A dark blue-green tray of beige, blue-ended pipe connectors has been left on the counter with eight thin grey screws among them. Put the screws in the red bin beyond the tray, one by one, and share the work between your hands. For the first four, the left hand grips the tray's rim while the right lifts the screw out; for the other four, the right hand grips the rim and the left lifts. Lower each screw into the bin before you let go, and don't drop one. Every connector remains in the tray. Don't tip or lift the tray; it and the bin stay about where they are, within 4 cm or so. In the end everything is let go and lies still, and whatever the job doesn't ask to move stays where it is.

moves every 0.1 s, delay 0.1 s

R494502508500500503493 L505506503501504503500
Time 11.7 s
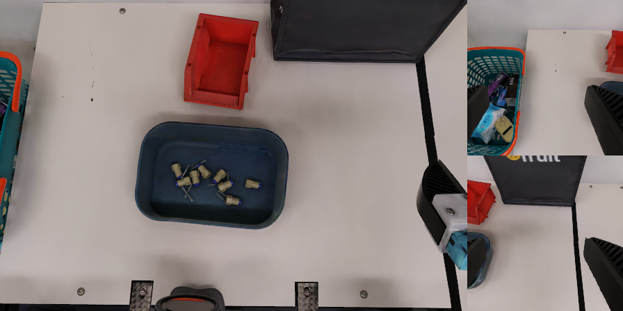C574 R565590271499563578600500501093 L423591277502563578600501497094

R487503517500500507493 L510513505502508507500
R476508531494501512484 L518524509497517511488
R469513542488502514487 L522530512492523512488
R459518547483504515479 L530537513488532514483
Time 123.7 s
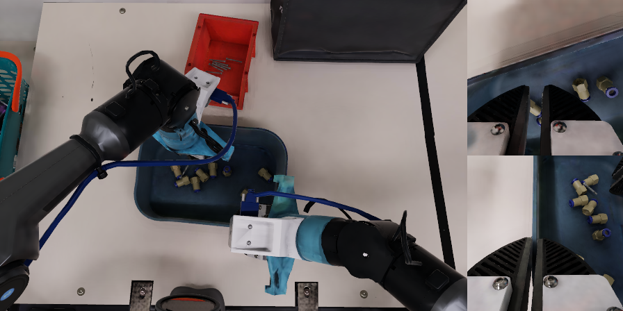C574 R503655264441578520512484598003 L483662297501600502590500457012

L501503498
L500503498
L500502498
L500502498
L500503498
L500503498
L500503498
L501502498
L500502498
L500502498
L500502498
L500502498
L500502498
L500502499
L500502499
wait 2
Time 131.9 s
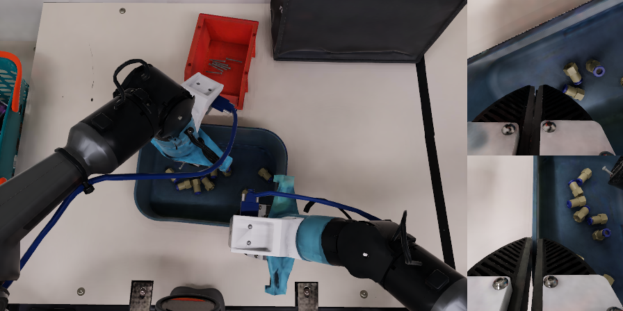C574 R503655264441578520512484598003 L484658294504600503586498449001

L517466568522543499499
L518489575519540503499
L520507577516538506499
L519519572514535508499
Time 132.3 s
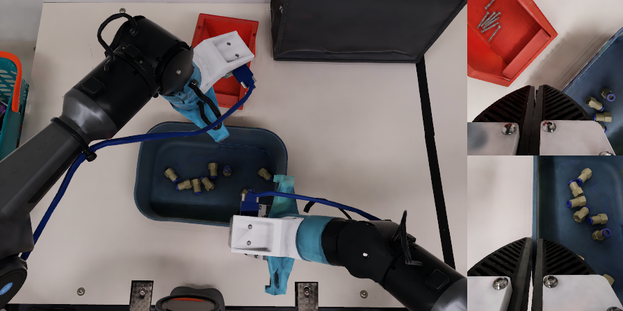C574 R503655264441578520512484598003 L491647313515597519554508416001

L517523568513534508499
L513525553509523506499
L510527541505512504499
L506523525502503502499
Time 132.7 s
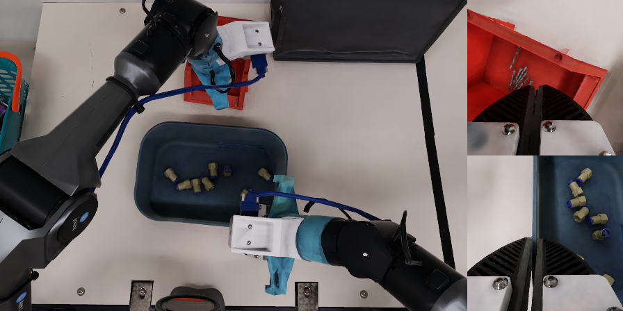C574 R503655264441578520512484598003 L498657334517596524518521404001

L502519516
L500508509
L499499508
L499493508
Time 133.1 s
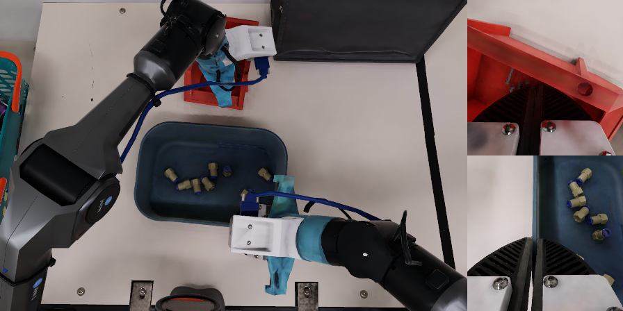C574 R503655264441578520512484598003 L500667339515596522515520403001

L499491508
L499491508
L499492508
L498492507
L498493507
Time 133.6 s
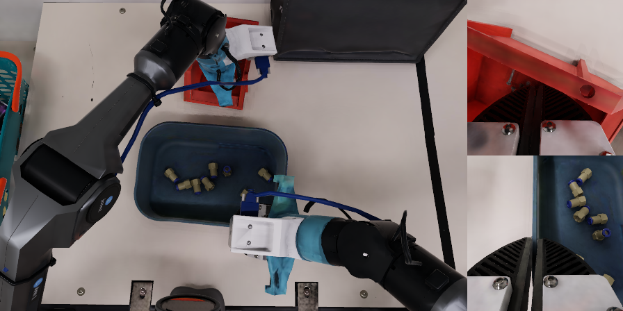C574 R503655264441578520512484598003 L500667339515596523515520403001

L498493507
L498493507
L498493507
L498493507
L498493507
L498494506
L499495504
L499496503
L499496502
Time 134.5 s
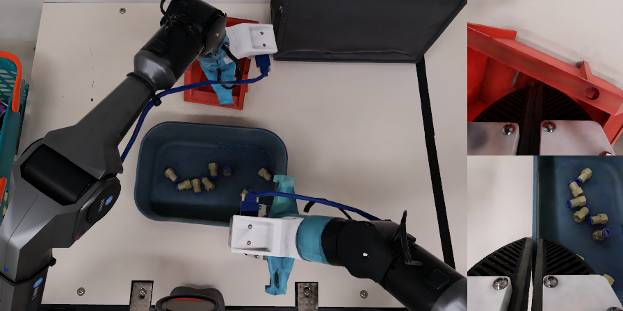C574 R503655264441578520512484598003 L500666340516596524515522403001

L499496502
L499497501
L499497501
L499497501
L499498501
L499497501
L499497501
L499497501
L499498501500500500514
L499497501500500500511
L499498501500500500507
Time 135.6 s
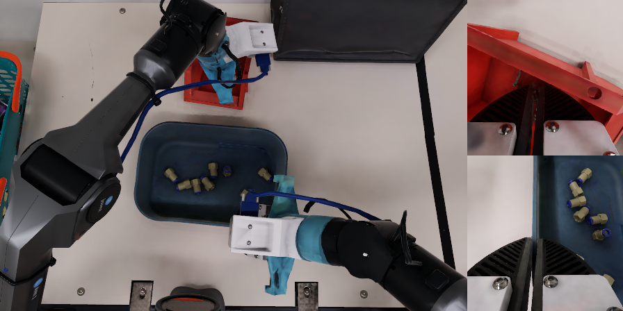C574 R503655264441578520512484598003 L500665341516596525515523404008

hold
L498501499
L498501499
R501501499500500500519 L496493496
R501501500500500500519 L495484494500500500500
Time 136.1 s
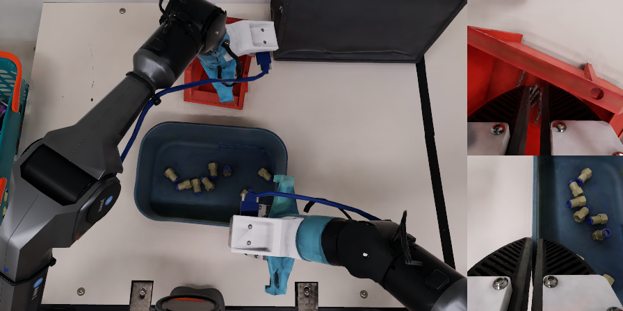C574 R503655264441578519512484598005 L501665341516595525514523404012

R505493498500500500516 L492469489501500499500
R508482498501500501505 L490456485503500498500
R514469497501501502507 L483449479503500498500
R518457496502501503506 L478447475503500498500
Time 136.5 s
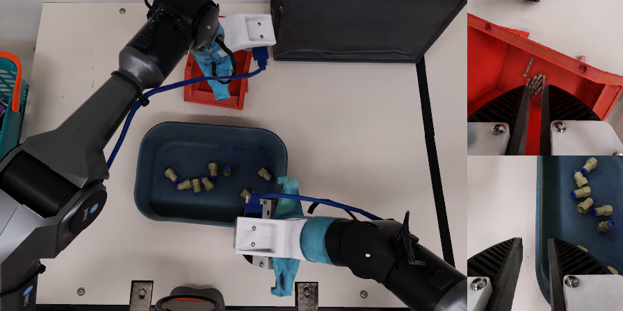C574 R507656263443580518510486598024 L499655339518594528515526404012

R518453497502501503507 L468460470500500500511
R517456497503500503505 L459473467497499502510
R513464498502500503500 L459486468496499502511
R509469499503501503500 L463492471496499502506
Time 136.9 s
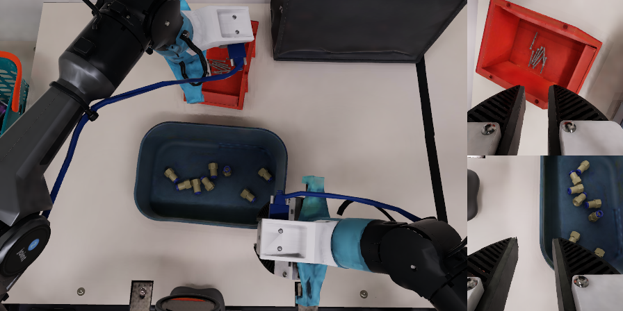C574 R513645260443581516510487599032 L488640331518593530515528405022

R503477500503501503500 L473495477497500501506
R499482502503501503500 L481495482
R497486503504501503500 L491497489
R497486504504501504500 L497499493
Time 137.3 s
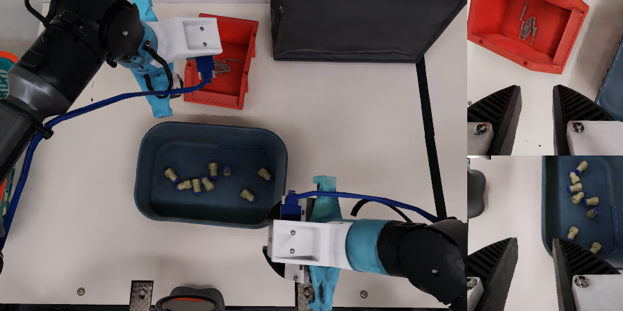C574 R516642259443581516510488599032 L479638325516595528515526405029

R497486504504501504500 L500500496
R497486504504501504500 L501500496
R496487503504500504500 L501500497
R495487502503500504500 L501500497
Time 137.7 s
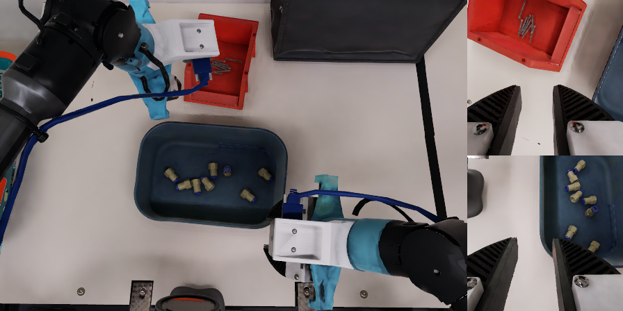C574 R516642260443581517511488599032 L478638324516595528514526405029

R495487502503500504500 L501500497
R495487502503500504500 L501500497
R495487502503500504500 L501500497
R495487502503500504500 L500500497
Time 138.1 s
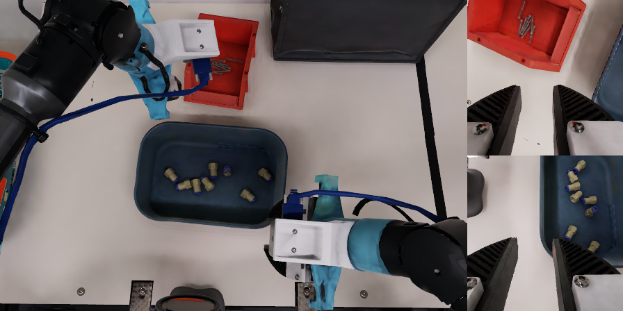C574 R516642260443581516511487599032 L478638324517595528515526404029

R495487503503501504500
R495487503503501504500
R495487503503501504500
R495487503503501504500
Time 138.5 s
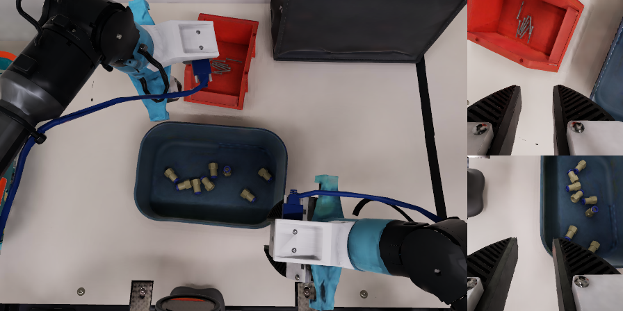C574 R516642260443581516511488599032 L478638323517595528515525404029

R495487503504501504500
R495487503504501504500
R495487503504500504500
R495487503503500504500
R495487503503501504500
R495487503503501504500
R495487503503501504500
R495487503503500504500
R495487503503500504500
R495487503503501504500
R495487502503501504500
R494487503503501504500
R494487503504500503500
R495487503504500503500
R495487503504501504500
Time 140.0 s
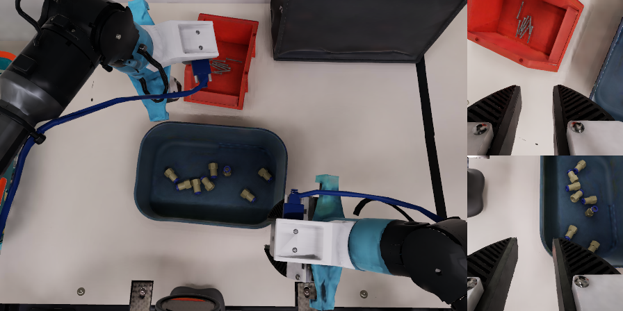C574 R516642260443581516511488599032 L478638323517595528515525404029

R495487504504501504500
R495487503504501504500
R495487503504500504500
R495487503504500504500
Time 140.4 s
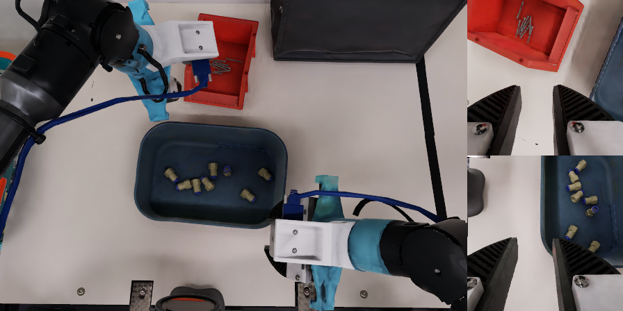C574 R516642259443581516510488599032 L478638323517595528515525404029

R495487503504501504500
R495487503503501504500
R495487503503501504500
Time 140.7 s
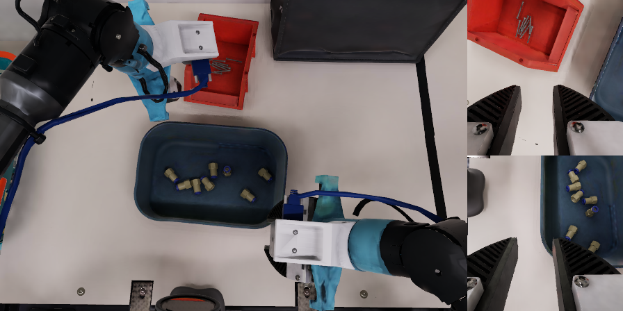C574 R516642259443581516510488599032 L478638323517595528515525404029

done
